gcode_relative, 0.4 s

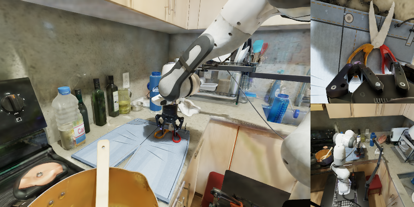R 474 -240 28, 0 0 -100, -97 -25 0, 55. Camera 201 372 432, 47 -81 -34, -86 -51 1

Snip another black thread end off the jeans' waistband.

G91 G1 X-0.2 Y-0.3 Z1.2 A0.0 B-0.1 C0.2 S0.4
